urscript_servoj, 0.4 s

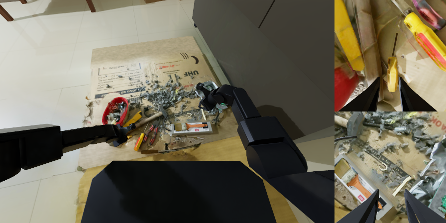R joints -28 10 9 -53 -3 48 51, 617 -161 142, 27 32 -91, 76 -65 0, 42. L joints 35 -41 -91 67 36 -6 -26, 464 281 43, 25 -11 -96, -87 -47 -17, 31. Torso joints 328. Base. Camera 220 26 745, 50 1 -86, 0 -100 -1
servoj([-0.4865, 0.1735, 0.1547, -0.9320, -0.0441, 0.8324, 0.8976]) # right
rq_move(149) # right
servoj([0.6071, -0.7197, -1.5895, 1.1622, 0.6234, -0.1106, -0.4485]) # left
rq_move(177) # left
set_torso([0.328])
set_base([0.000, 0.000, 0.0000])

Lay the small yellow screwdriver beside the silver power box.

rq_move(148) # right
servoj([0.6050, -0.7184, -1.5981, 1.1583, 0.6220, -0.1101, -0.4484]) # left
set_base([0.000, 0.000, 0.0006])
